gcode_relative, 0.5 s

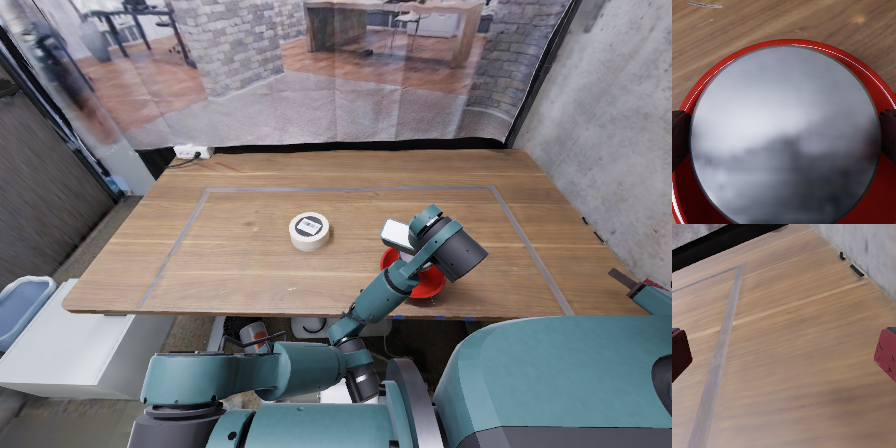R 325 -410 88, 94 2 -35, -9 -95 -31, 86. L 393 64 95, 43 -22 -87, -46 -89 -1, 84. Camera 0 247 624, 68 2 -73, 1 -100 -2

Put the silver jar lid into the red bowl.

T2 G91 G1 X-12.3 Y3.7 Z-1.7 A-0.2 B0.4 C0.2 S72.6
